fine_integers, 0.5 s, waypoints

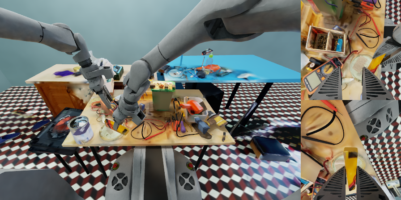R 224 198 84, 20 39 -90, -89 45 0, 31. L 333 256 163, 4 -25 -97, -99 -17 0, 62. Base. Camera -237 24 596, 81 -1 -58, -1 -100 1
22415,19830,8423,-14383,23274,3299,3074,33339,25587,16345,22604,-19054,2931,6239,0,0,0

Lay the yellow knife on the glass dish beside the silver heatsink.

23743,24065,5360,-14432,23286,3323,1989,33329,25613,16326,22608,-19054,2914,6396,-4,-8,0
